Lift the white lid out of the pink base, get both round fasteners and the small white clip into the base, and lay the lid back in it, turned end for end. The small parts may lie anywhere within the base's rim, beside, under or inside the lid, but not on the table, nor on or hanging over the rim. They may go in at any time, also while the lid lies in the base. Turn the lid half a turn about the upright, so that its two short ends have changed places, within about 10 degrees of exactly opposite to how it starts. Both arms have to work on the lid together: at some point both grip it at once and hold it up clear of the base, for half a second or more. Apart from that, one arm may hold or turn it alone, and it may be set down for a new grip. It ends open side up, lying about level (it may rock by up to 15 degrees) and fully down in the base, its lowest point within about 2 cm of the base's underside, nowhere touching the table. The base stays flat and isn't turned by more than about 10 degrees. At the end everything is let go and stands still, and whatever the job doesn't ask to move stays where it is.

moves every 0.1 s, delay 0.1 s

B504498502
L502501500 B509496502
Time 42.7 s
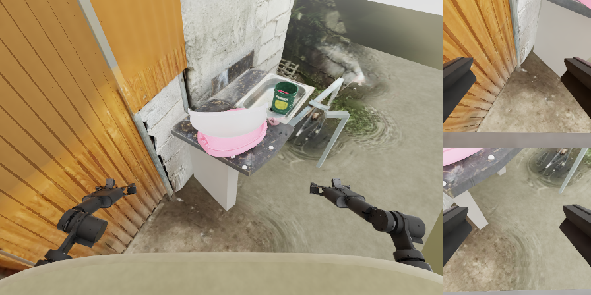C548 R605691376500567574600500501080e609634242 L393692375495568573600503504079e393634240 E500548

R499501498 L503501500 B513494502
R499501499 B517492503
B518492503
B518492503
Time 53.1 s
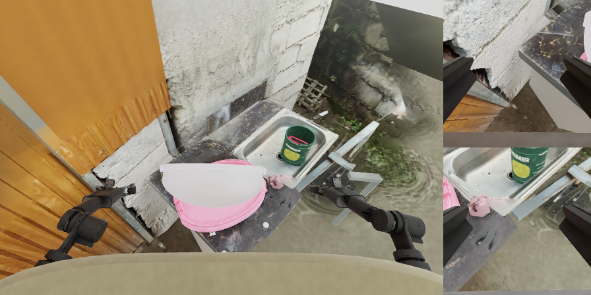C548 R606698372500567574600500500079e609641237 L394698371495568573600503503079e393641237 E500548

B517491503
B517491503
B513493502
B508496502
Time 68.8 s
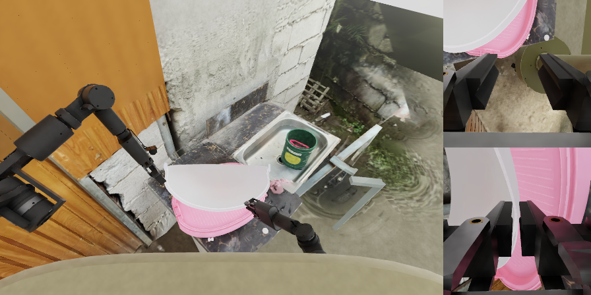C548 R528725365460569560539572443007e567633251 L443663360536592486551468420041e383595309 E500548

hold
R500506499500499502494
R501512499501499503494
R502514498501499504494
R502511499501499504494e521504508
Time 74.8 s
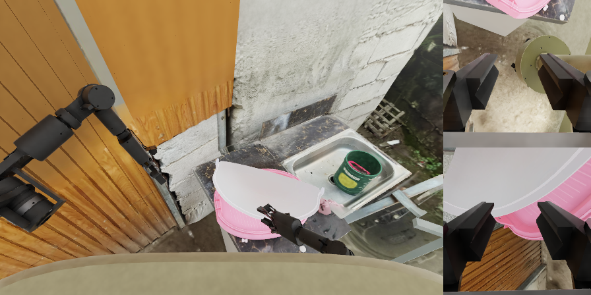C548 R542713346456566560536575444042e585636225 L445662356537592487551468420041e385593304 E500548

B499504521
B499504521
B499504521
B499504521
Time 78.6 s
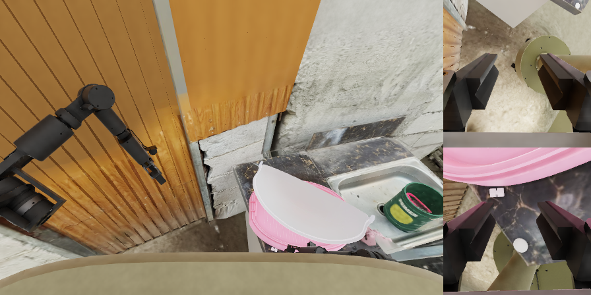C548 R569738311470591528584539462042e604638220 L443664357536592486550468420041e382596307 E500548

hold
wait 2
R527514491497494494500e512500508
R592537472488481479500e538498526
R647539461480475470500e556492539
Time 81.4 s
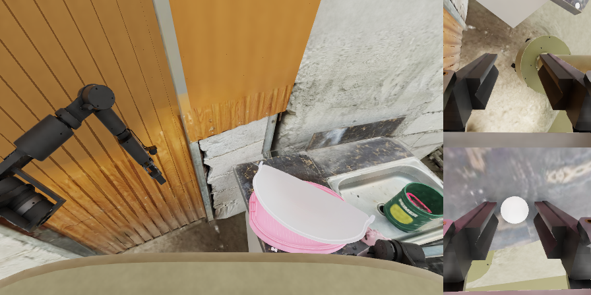C548 R618755296500600500599500485037e621636233 L443664357536592486550468420041e382596307 E500548

hold
hold
R500501501
R500502500
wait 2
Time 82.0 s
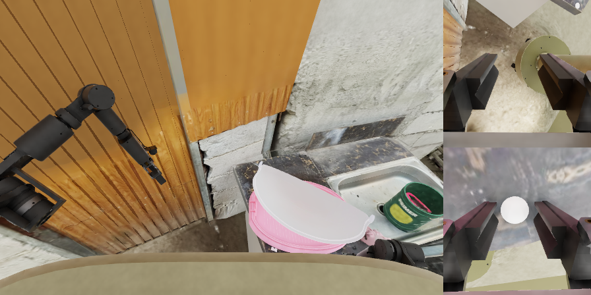C548 R618755296500600500599500485037e620636233 L443664357536592486550468419041e382596307 E500548

R500500500
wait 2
R500500501500500500495
R500500501500500500495
R500500500500500500494
R500500498500500500494
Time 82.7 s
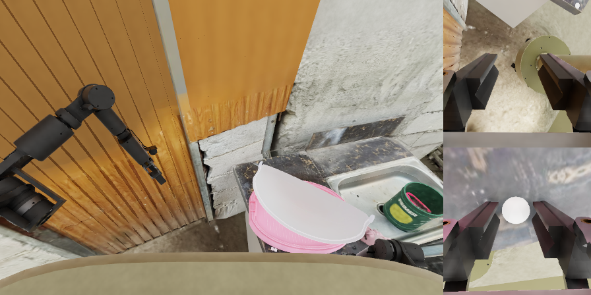C548 R617755296500600500599500485032e620636233 L443664357536592486550468420041e382596307 E500548

R500499499500500500494
R500500499500500500494
R500500500500500500494
R500500500500500500494
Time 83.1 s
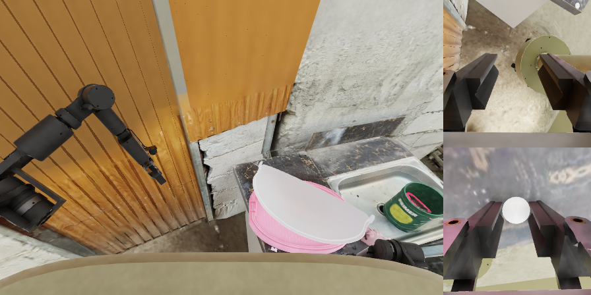C548 R617755296500600500599500485025e620636233 L443664357536592486550468420041e382596307 E500548

R500500500500500500494
R500500500500501500495
R501500500500500500495
R500489500500500500507
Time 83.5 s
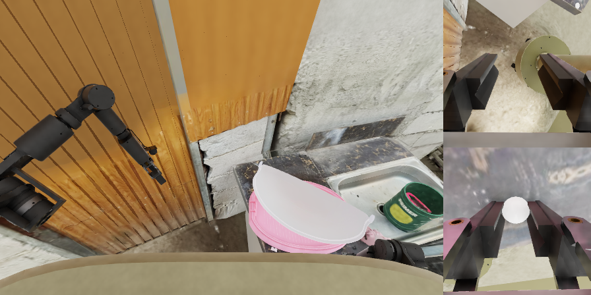C548 R617754296500600500599500485023e621636233 L443664357536592486550468420041e382596307 E500548

R500479500
R500466502
R499456505501500500500
R494458517506500499500
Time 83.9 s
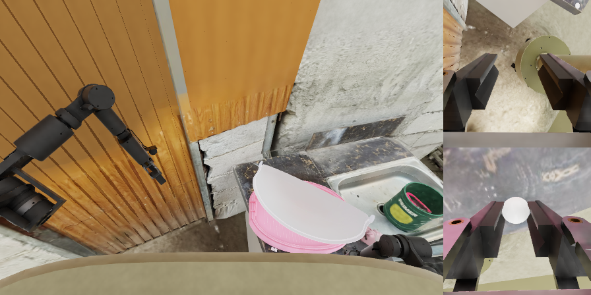C548 R617743297500600500599500485023e623635230 L443664357536592486550468420041e382596307 E500548

R490465528510501498500
R488469533511502498500
R487469536512502498500
R486469537513501498500
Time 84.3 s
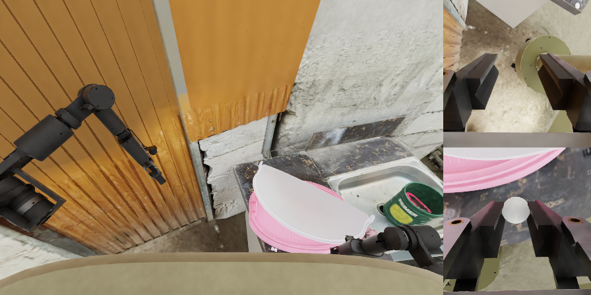C548 R613728309503599515599500483023e624635228 L443664357536592486550468420041e382596307 E500548

R486469538513501498500
R492482521508501499500
R497495505
hold
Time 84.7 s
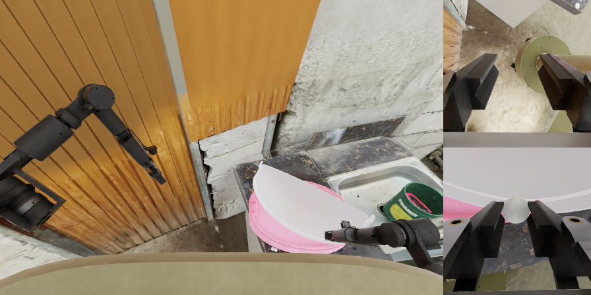C548 R608718321505596529598500482023e621636228 L443664357536592486550468420041e382596307 E500548

hold
hold
R501502503e499501503
R503507511500501500500e495502509
R504513521501502500500e490504517
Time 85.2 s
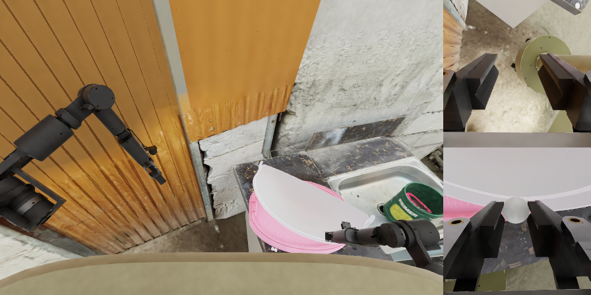C548 R609719321506596528598500481023e620636229 L443664357536592486550468419041e382596307 E500548

R503518530501503500500e485505524
R501522535501503500500e481504531
R497524537e478503535
R492524537e477501537
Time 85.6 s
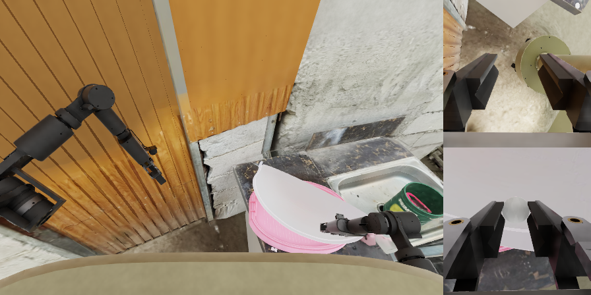C548 R610728334507595529597500477023e614638239 L443664357536592486550468420041e382596307 E500548

R486523536e477498539
R482520532500499500500e477496537
R480517525499497500500e479494533
R479512523499497500500e482493529
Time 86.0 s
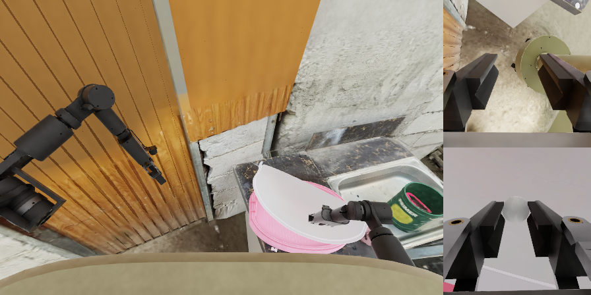C548 R605738347506596529598500478023e605637253 L443664357536592486550468420041e382596307 E500548

R483509517500497500500e487494522
R489504509e493497511
R495501504e496498505
hold
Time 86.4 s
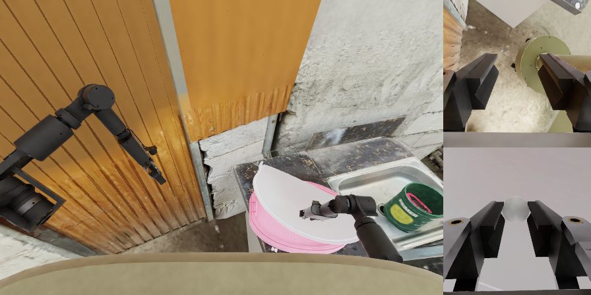C548 R599741353505596529598500482023e600635261 L443664357536592486550468420041e382596307 E500548

hold
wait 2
R500506501500500500490
R501512502
R500513502
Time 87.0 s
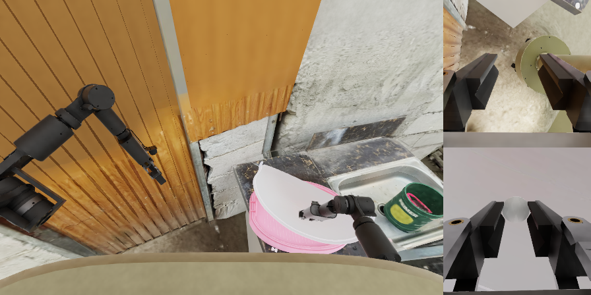C548 R598743353505596528598500482017e600635262 L443664357536592486550468420041e382596307 E500548

R500511502500500500489
R500506502500500500528
R500501501500500500533
R500500500500500500533
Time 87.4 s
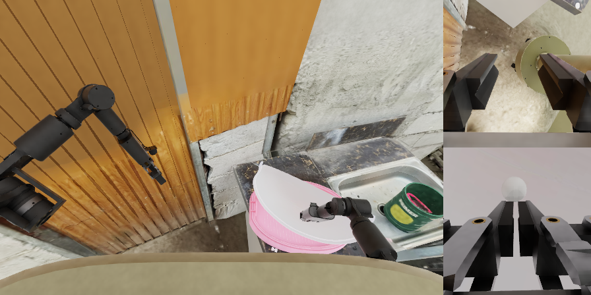C548 R598747354505596528598500482015e599634265 L443664357536592486550468420041e382596307 E500548

R500500500500500500513
hold
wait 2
R499490498
R499480496
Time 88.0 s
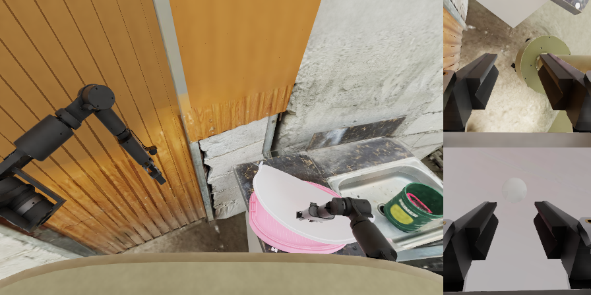C548 R598746354505596529598500482037e599634264 L443664357536592486550468420041e382596307 E500548

R491469490497506502505
R484459487496512503505
R478456484496514503506
R477457484496515503500
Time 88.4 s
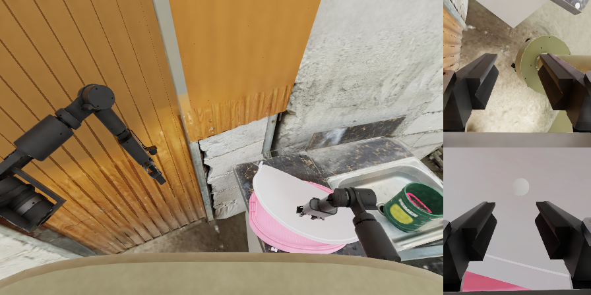C548 R594730350506597525595502470040e597635260 L443664357536592486550468420041e382596307 E500548

R477459482494516503500
R476457483494516503500
R485475491497509502500
R496494499
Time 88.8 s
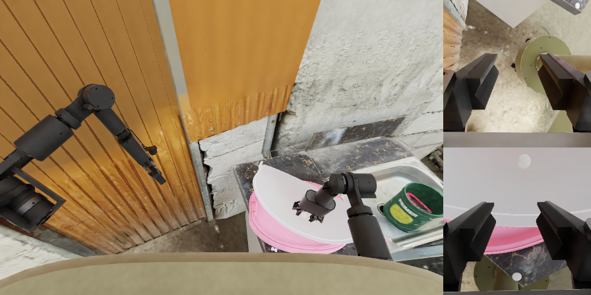C548 R584714343506599516586503450042e588635260 L443664357536592486550468420041e382596307 E500548

hold
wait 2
R495510493500503501500e494502493
R481535472498511503500e476504477
R465562443495520506500e457502460
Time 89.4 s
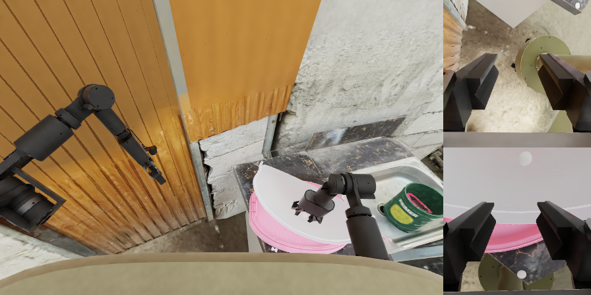C548 R582717341506599515583504444042e584635257 L443664357536592486550468420041e382596307 E500548

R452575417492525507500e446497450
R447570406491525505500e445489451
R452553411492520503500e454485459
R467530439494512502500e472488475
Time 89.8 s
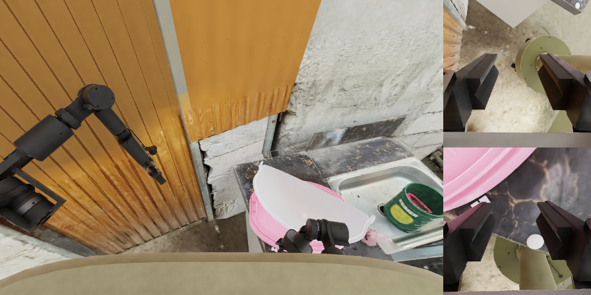C548 R562747301501600502556501417042e566632238 L445663356536592486550468420041e384594305 E500548

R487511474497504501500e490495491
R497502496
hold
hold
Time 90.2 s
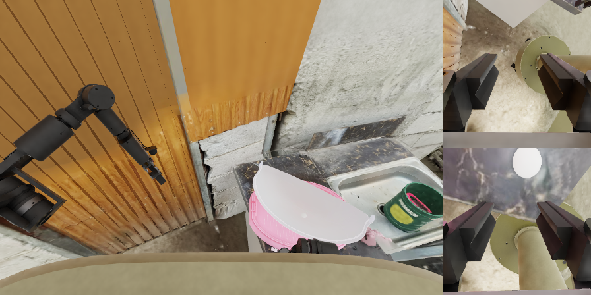C548 R556751295500600499552500415042e558631234 L443664357536592486550468420041e382596307 E500548

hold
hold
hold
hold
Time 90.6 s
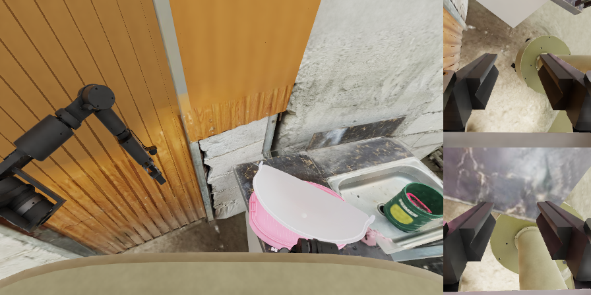C548 R556751295500600499552500415042e560632234 L443664357536592486550468420041e382596307 E500548

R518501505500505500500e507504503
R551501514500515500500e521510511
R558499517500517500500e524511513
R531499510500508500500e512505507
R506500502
